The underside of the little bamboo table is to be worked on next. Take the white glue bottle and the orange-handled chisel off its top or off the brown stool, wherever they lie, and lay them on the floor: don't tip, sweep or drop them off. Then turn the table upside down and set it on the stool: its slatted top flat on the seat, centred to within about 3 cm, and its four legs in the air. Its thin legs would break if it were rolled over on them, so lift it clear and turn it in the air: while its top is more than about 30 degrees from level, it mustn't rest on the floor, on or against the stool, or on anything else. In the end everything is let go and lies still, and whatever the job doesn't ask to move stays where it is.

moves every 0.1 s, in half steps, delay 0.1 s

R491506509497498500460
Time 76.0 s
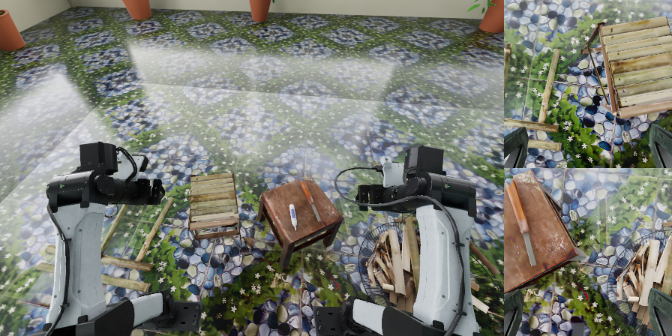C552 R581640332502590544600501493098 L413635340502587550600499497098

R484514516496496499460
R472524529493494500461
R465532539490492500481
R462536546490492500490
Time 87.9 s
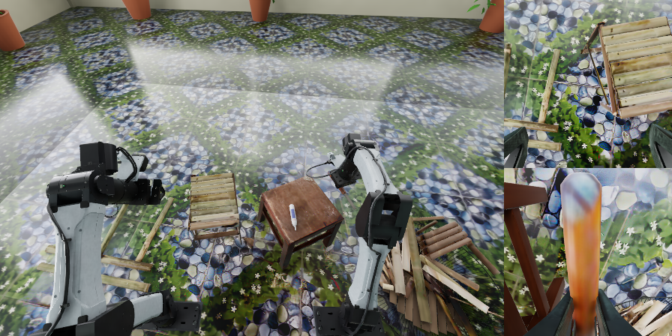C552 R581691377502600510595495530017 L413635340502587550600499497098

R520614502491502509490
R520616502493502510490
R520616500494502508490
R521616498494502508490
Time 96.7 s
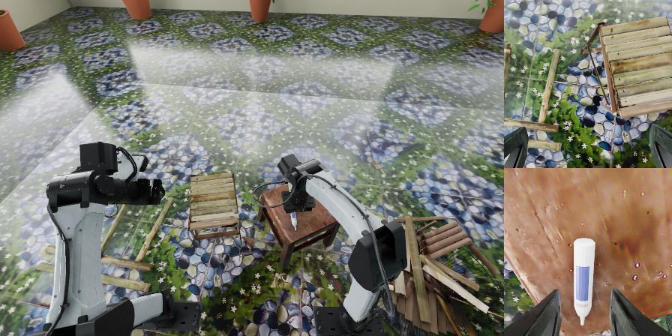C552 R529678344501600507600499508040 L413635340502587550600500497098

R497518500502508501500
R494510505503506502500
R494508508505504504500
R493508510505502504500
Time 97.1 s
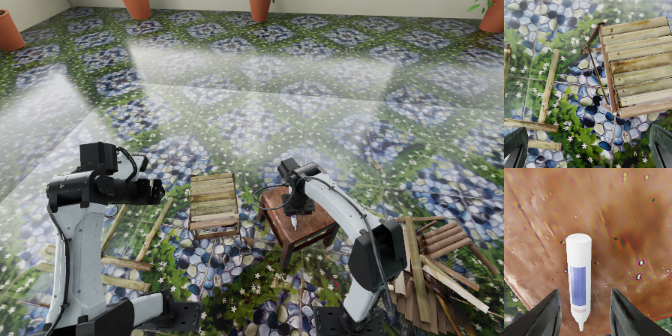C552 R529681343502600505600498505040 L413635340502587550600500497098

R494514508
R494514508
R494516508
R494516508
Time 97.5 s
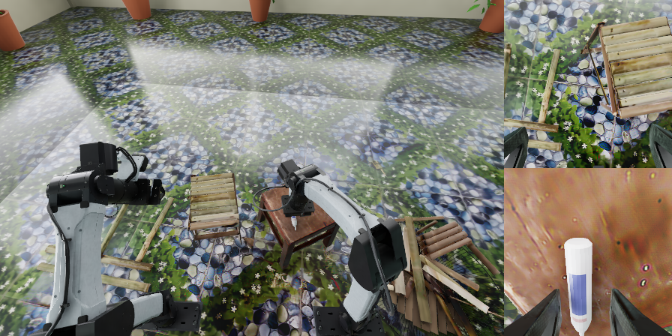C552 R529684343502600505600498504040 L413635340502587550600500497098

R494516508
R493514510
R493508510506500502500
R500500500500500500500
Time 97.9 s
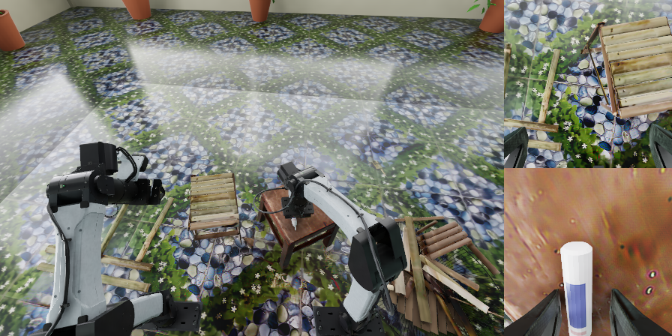C552 R529686342502600505600498504040 L413635340502587550600500497098

hold
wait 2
R499500502500500500468
R499500502502500501468
R499500502502500501484
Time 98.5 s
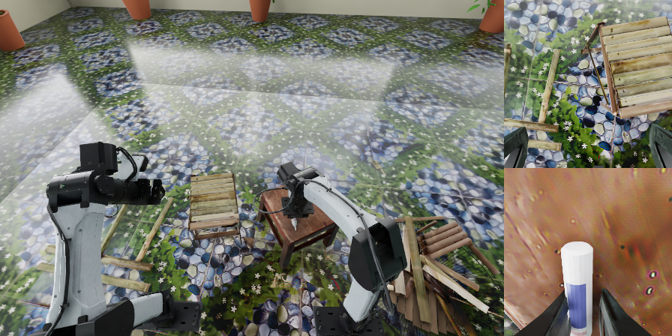C552 R529686342502600505600498504020 L413635340502587550600500497098

R499500502502500501493
R500500500500500500493
R500500500500500500493
R500480500
R500460500
R499430502
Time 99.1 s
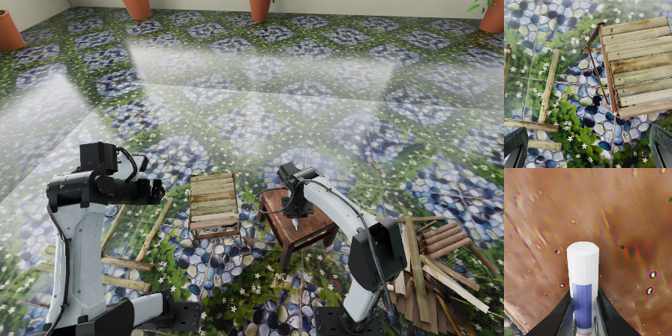C552 R529686342502600504600498504016 L413635340502587550600500497098

R498406506
R499426502
R502460494
R507490487494500498490
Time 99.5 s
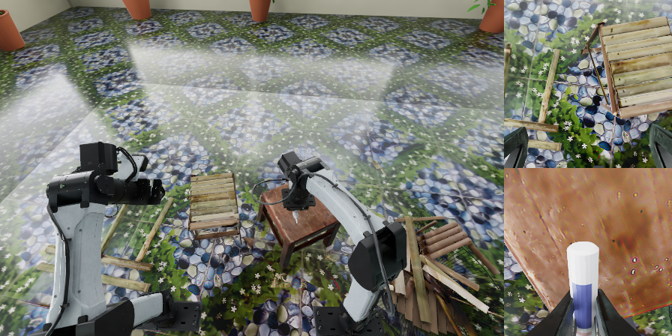C552 R529675344501600508600499504016 L413635340502587550600500497098

R503494492
R501492498
R500492500
R499492502
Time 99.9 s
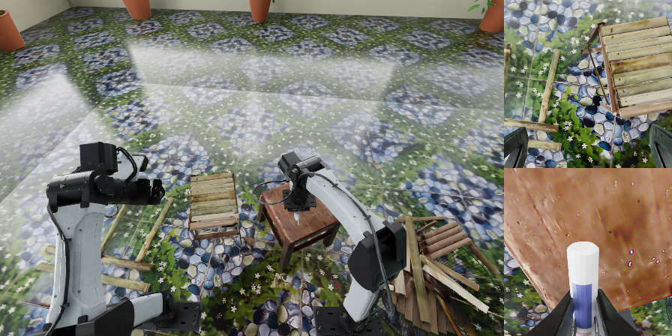C552 R529675343502600505600498504016 L413635340502587550600500497098

R498492503
R498494506
R498496503
hold
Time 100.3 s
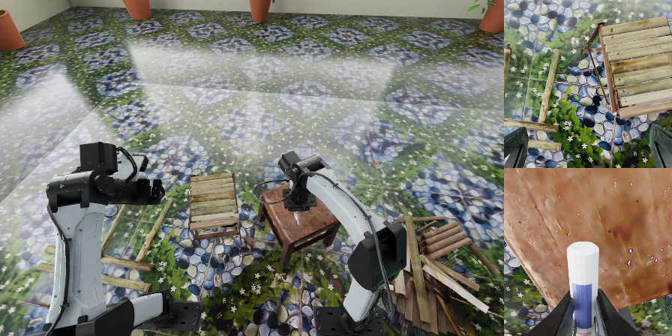C552 R529674343502600505600498504016 L413635340502587550600500497098

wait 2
R487498491500496500490
R476498482500490500490
R459498468503482500490
R448498455503478500490
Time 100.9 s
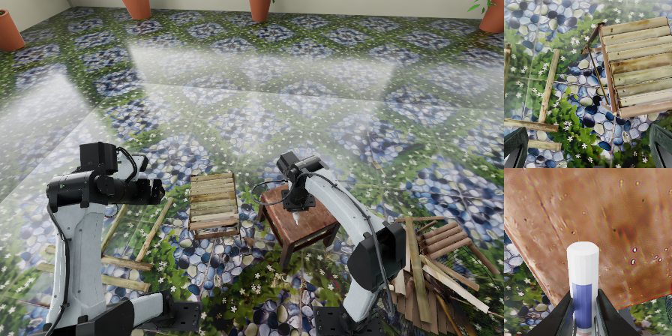C552 R527674342501600505600498507016 L413635340502587550600500497098

R447500447504474501490
R452498443507474500490
R457498447509474501490
R456498451512474504490
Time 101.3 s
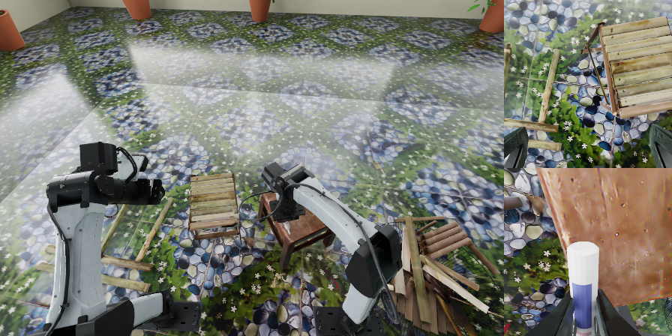C552 R518676333502600503598497521016 L413635340502587550600500497098

R459510454512472504490
R461518455512472504490
R463526459512470504490
R464530464512470504490
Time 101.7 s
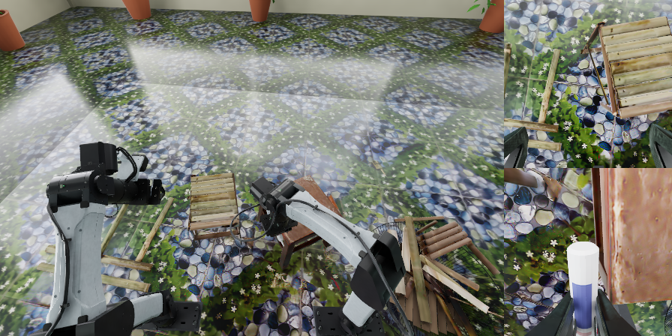C552 R511679324501600504594498535016 L413635340502587550600500497098

R467538471512472504490
R469542475512472504490
R474546479512472504490
R474548481510472503490
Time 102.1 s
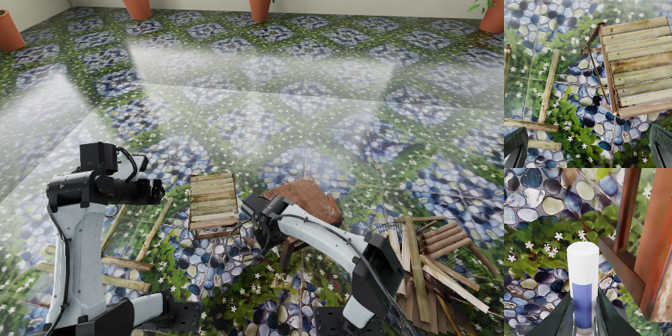C552 R506687318501600505588497547016 L413635340502587550600500497098

R477552484509472504490
R477556484509474504490
R480564483506474502490
R480566483504472501490
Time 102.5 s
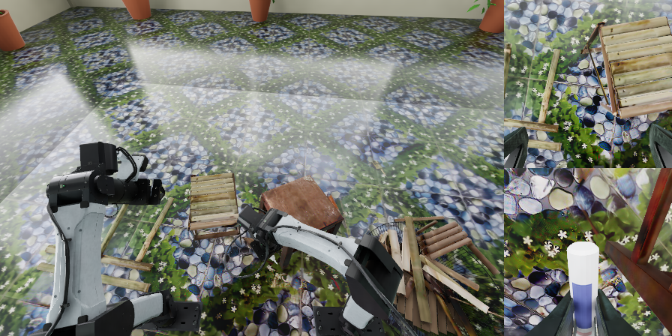C552 R503696313500600506582497558016 L413635340502587550600500497098

R480572483504472501490
R482576480503472500490
R482574477503470500490
R479572478503468502490
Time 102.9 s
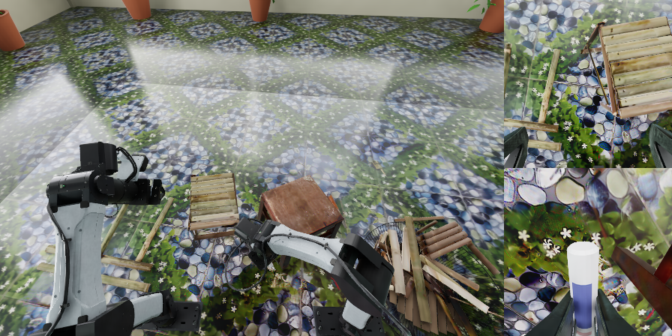C552 R501706310500600505574496567016 L413635340502587550600500497098

R478572479503468502490
R478572476502468504490
R476572478500470503490
R476572478499470504490
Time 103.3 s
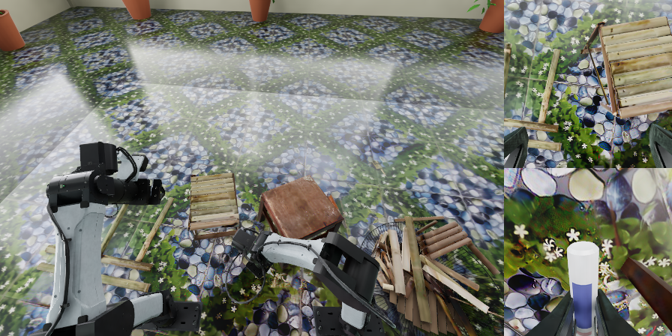C552 R498717306500600505564496577016 L413635340502587550600500497098

R478574482499472504490
R481576482501476506490
R484576481501478506490
R486576482501480506490
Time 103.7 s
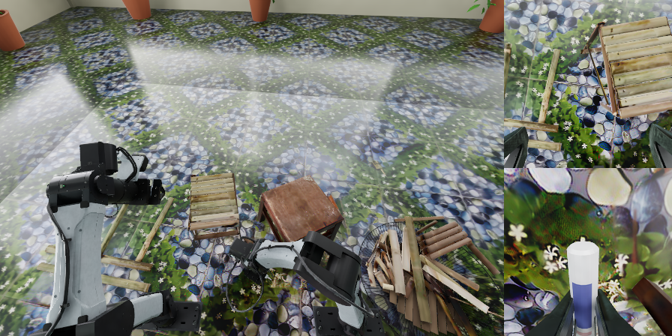C552 R496729304500600504554496584016 L413635340502587550600500497098

R488574486501484506490
R491574489501488506490
R495566489501490506490
R500558490501492506490
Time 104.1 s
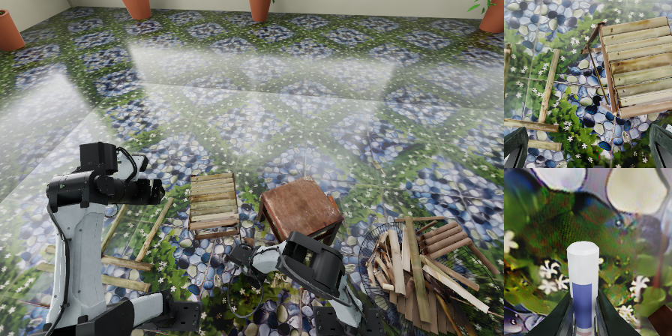C552 R495740302499600504550497587016 L413635340502587550600500497098

R501544491501492506490
R500534493500494503490
R501524491500494503521
R503518492499496502521
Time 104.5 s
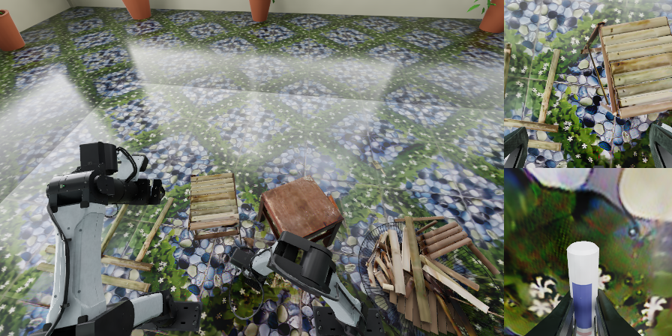C552 R494746302498600504548497587016 L413635340502587550600500497098

R503508492499496502516
R504504491
R503476492500494500500
R499446494502494501500
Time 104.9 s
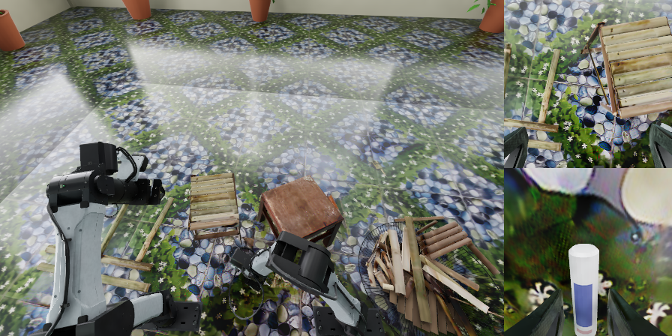C552 R494747302497600504548498587036 L413635340502587550600500497098

R490402503509488504500
R480364510517482510500
R473364517528472513500
R475384521535466510500
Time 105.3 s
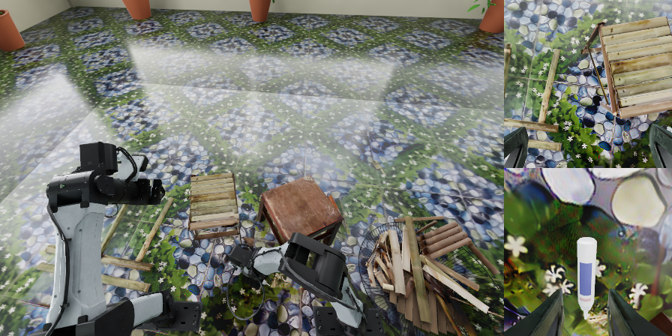C552 R491734303493599508545496589036 L413635340502587550600500497098

R482418522539464508515
R482436524541464508515
R479444529543464509508
R472446532545464513500
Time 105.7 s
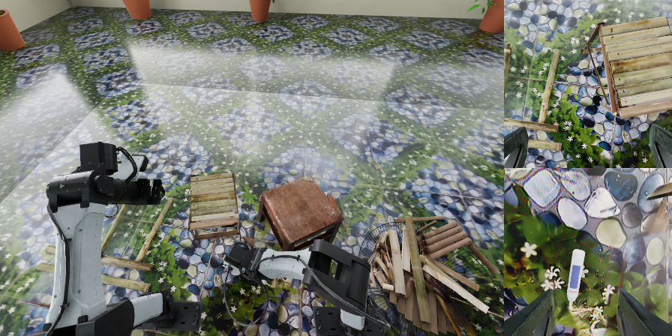C552 R487722306485596522530483594050 L413635340502587550600500497098

R465444534548464515500
R462442532549462518500
R458436534550462519500
R455430534550462519500
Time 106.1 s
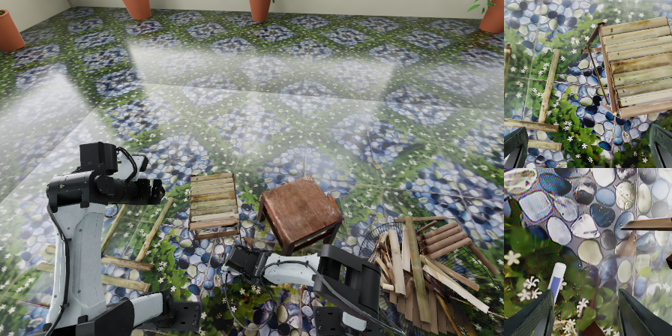C552 R484716309476590536515467593050 L413635340502587550600500497098

R454424533549462521500
R452420532549462521500
R453418531549462521500
R453418531552462520500
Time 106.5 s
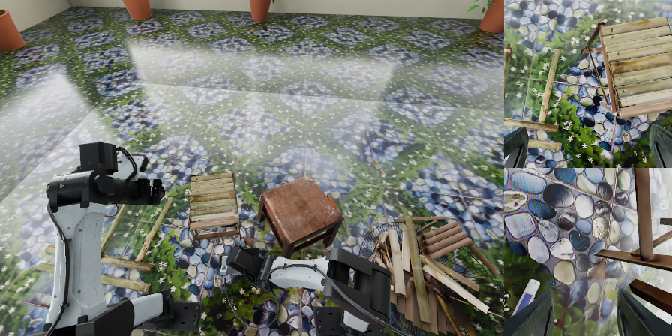C552 R479709313463580546500450587050 L413635340502587550600500497098

R455416529552462520500
R455416529552462520500
R452412529554464521500
R449408527554464524500
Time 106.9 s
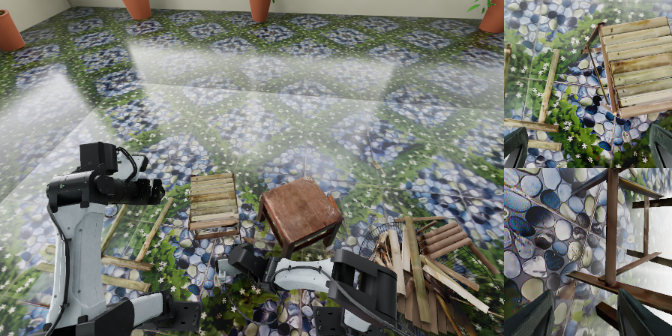C552 R473703316450568553487434574050 L413635340502587550600500497098

R450408528554466524500
R452408529554468524500
R452410525555468523500
R453416521556470521500
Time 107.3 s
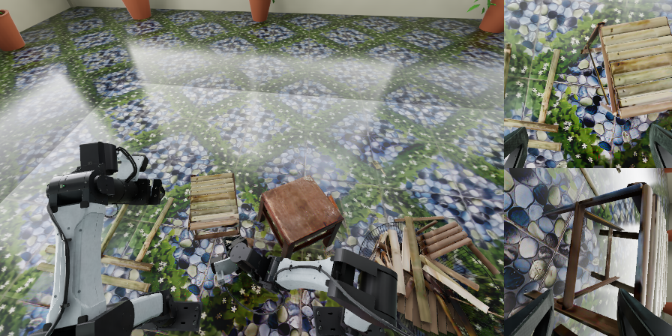C552 R467695319438554557482420557050 L413635340502587550600500497098

R454424519556470518500
R457428518554472517500
R457422518554472517500
R456412517555472520500
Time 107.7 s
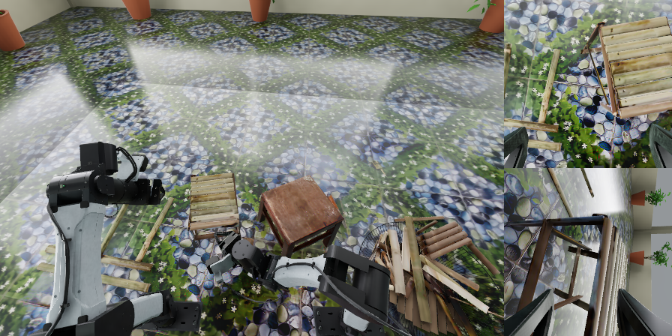C552 R459686322426536556479407532050 L413635340502587550600500497098

R463420513543478519500
R475432507532486518500
R488450503520492517500
R493462503512496514500
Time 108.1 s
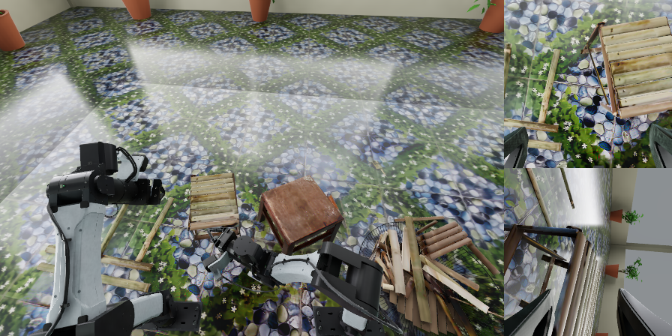C552 R455681324419525553480403514050 L413635340502587550600500497098

R495468504511498513500
R498470503509500511500
R499474504507500510500
R500484503504500508500
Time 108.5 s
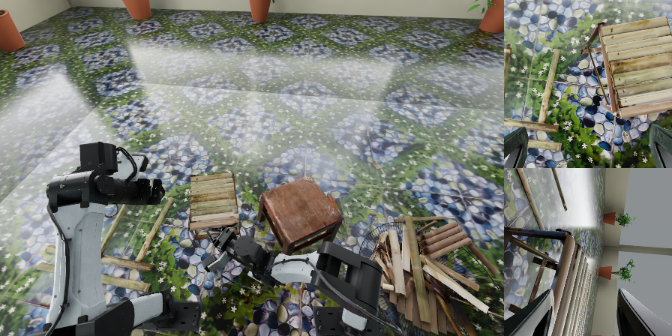C552 R454678324418520553483402510050 L413635340502587550600500497098

R500492503
hold
R503504500
R503508500
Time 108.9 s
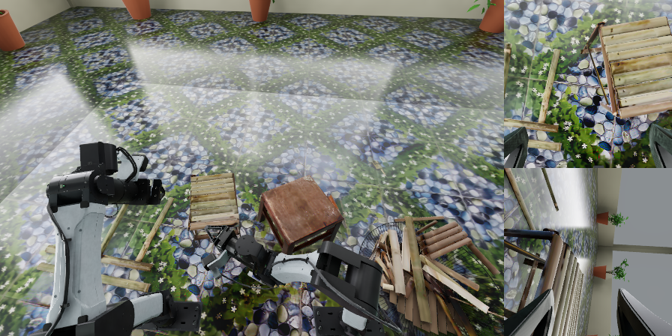C552 R454675325417516553487401508050 L413635340502587550600500497098

R503508500
R503508500
R501508498
R501508498
R503508500
R503506500
R501504498
hold
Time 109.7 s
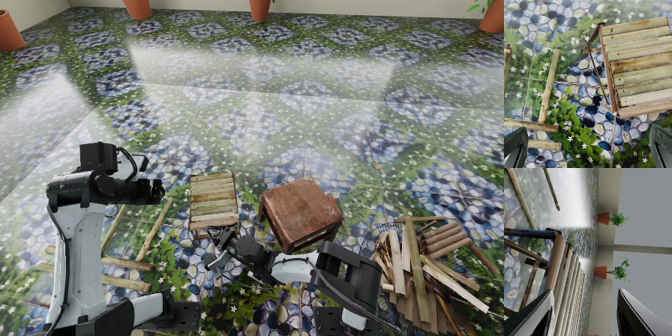C552 R454676324417516553486401509050 L413635340502587550600500497098

hold
R496512502
R492522504502502501500
R483538513504506505500
R475540521506508509500
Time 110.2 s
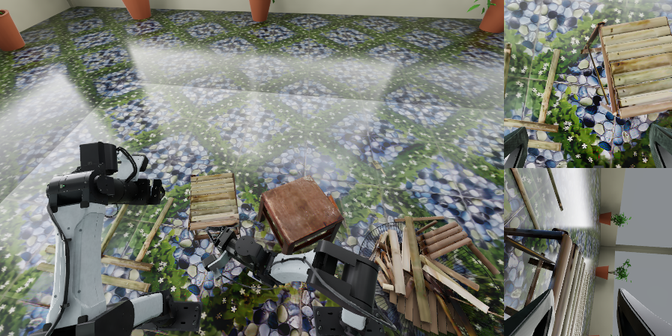C552 R454680325417518553484402510050 L413635340502587550600500497098

R465526531509510514500
R455502542513512519500
R449476550515512523500
R449470554515512523500
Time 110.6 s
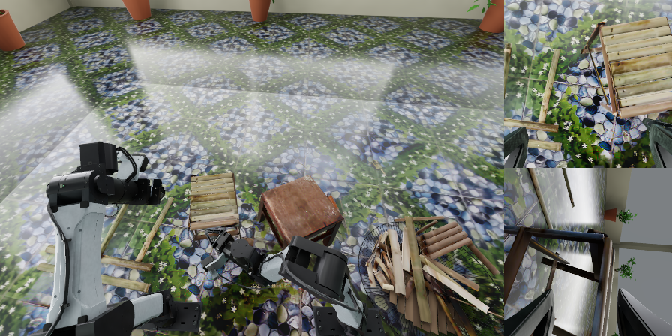C552 R449692328419519556484402510050 L413635340502587550600500497098

R457470553513512519500
R465476551513512517500
R478478541511510513500
R482478532507508510500
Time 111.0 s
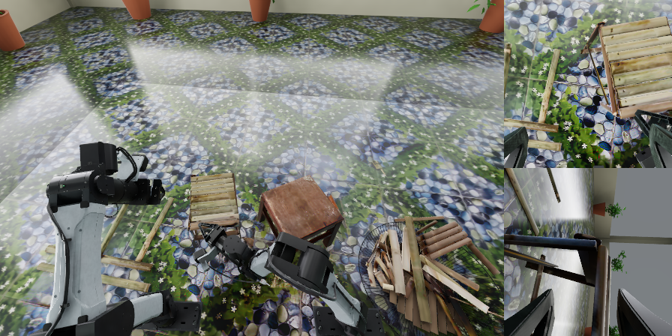C552 R443692335420511560491401506050 L413635340502587550600500497098

R490478520507506507460
R492476514507504507460
R496478512505504506469
R497496510502504501489
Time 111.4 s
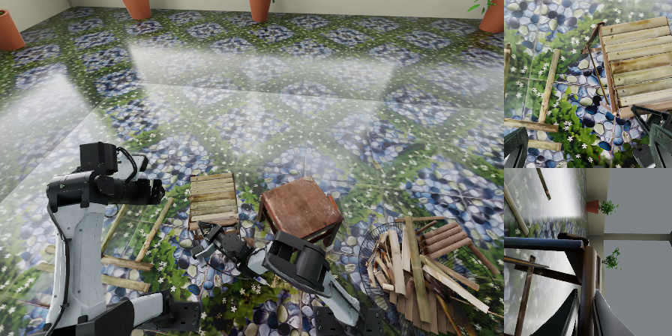C552 R441689337421506561495400504012 L413635340502587550600500497098

R499504509
R499504509
R499504509
R499492509
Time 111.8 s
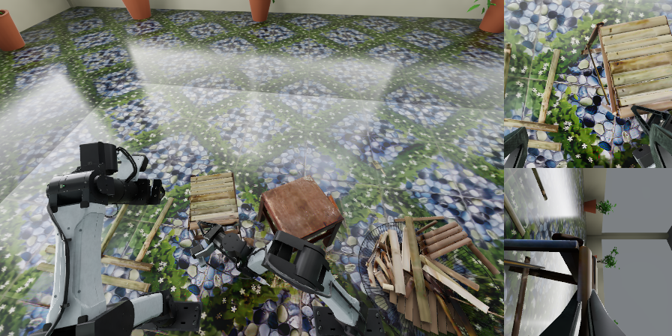C552 R441688338421504561497400503006 L413635340502587550600500497098

R500482507501502498496
R501452506504502501496
R503422507505502504496
R504386508508502506496
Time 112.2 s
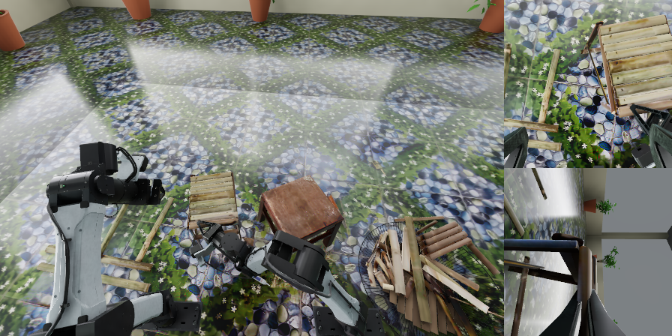C552 R440688338421505561497400503006 L413635340502587550600500497098

R507354510509502509496
R509342509512502514496
R505358506514502518496
R504352505516500522496
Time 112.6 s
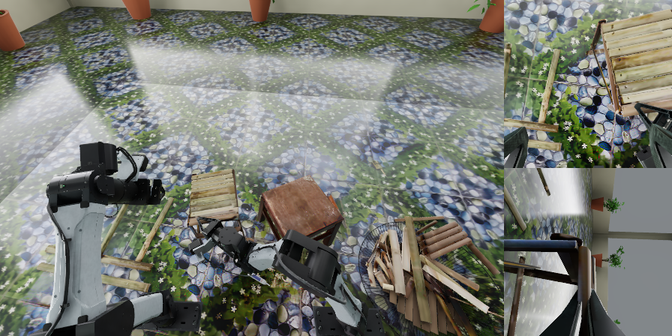C552 R441683339422511562491401506005 L413635340502587550600500497098

R500358503519500526496
R499360502519500526496
R499364502519500528496
R497366500521498530496
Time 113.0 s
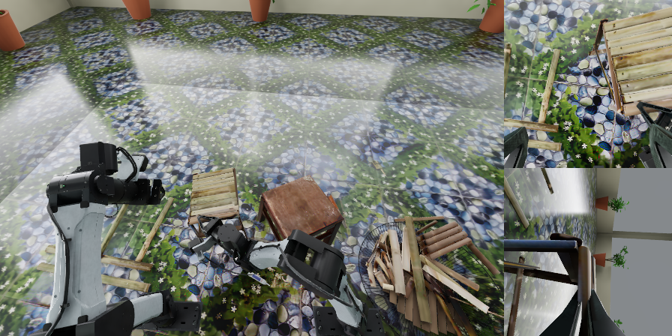C552 R442681340423515562488401508005 L413635340502587550600500497098

R498366499521498530496
R498366499521498530496
R498368499521498530496
R496376499521498530496
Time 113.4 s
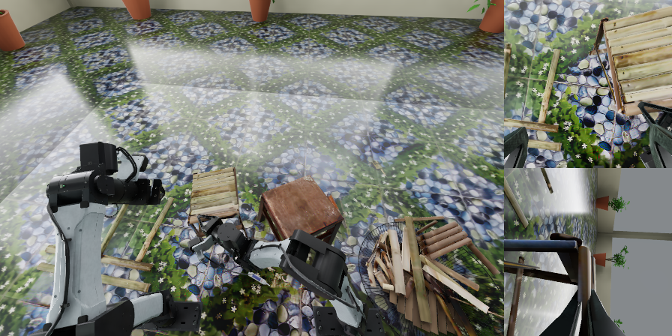C552 R442679340423514562488401508005 L413635340502587550600500497098

R496398499519498526496
R497428498515498521496
R500462497511500513496
R500486497505500506496
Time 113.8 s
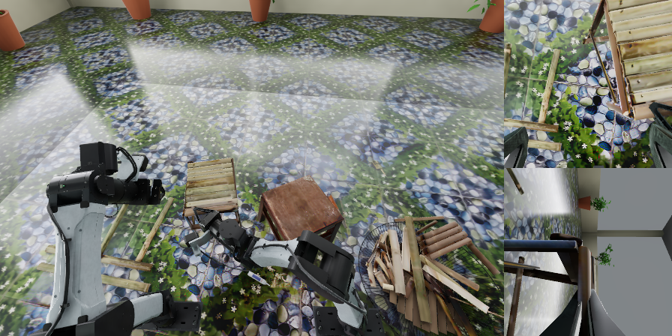C552 R442666340422502563498400501005 L413635340502587550600500497098

hold
hold
R498506499
R498508499
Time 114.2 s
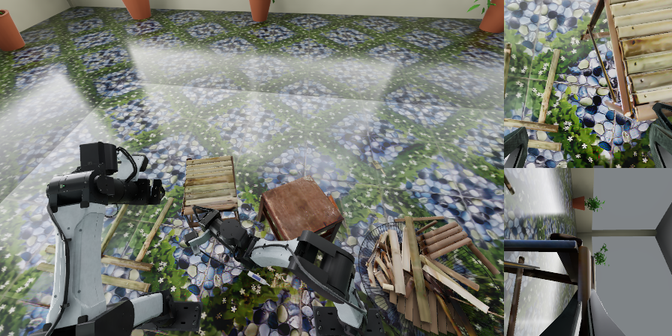C552 R442663340422499563501400499005 L413635340502587550600500497098

R498510499
R498510499
R498510499
R498510499
R498510499
R500510500
R500510500
R500510500
R500510500
R503504500487496501496
R504500498479492502496
R516484499464488509496
R530464502452486515496
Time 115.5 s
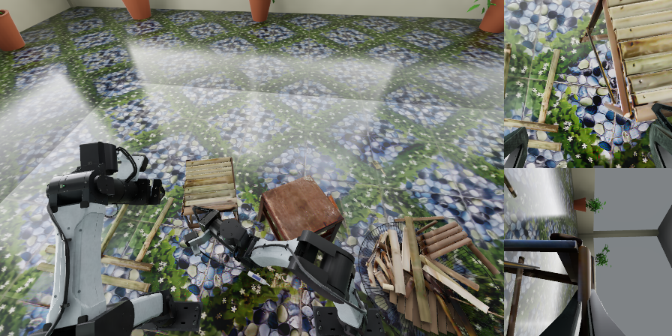C552 R441665340421501561501400503005 L413635340502587550600500497098

R545436506446486523496
R554424504446488527496
R554436500443488528496
R552456496438488524496
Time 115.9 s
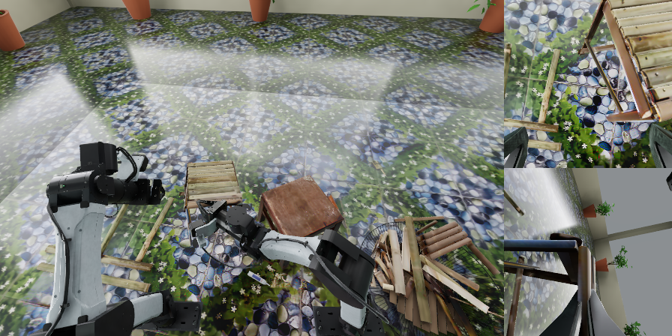C552 R447655343418505557512404524005 L413635340502587550600500497098

R549476493435486522496
R547482492433486518496
R547480492432486520496
R547472492433488521496
